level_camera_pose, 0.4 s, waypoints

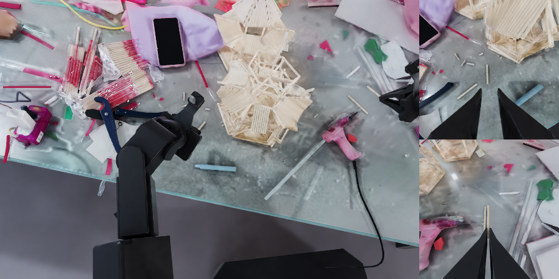R 502 627 432, -41 73 55, 79 -2 61, 3. L -14 629 318, 35 79 51, 80 3 -60, 29. Camera 699, 5 90 43, 100 -5 0
R626657358459573555579498561003 L496657330535579551580503440029

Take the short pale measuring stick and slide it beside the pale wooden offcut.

R624670361461575553580500560000 L497665334535579550582500443029
